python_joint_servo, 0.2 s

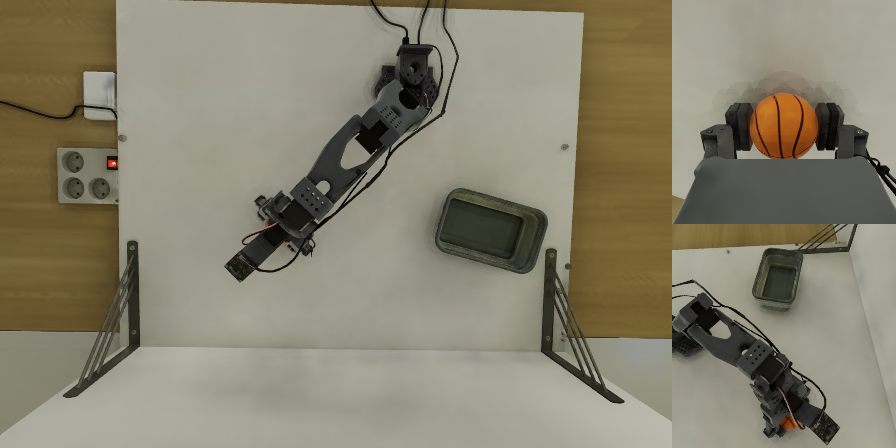R joints 43 36 -35 75 179, 214 -208 19, 17 -19 -97, 72 70 -2, 57. Camera 163 -131 726, 6 2 -100, -2 100 2
arm.servo_j([0.755, 0.628, -0.603, 1.300, 3.133])
arm.gripper.move(0.057)

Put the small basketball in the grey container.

arm.servo_j([0.754, 0.625, -0.598, 1.297, 3.133])
arm.gripper.move(0.044)
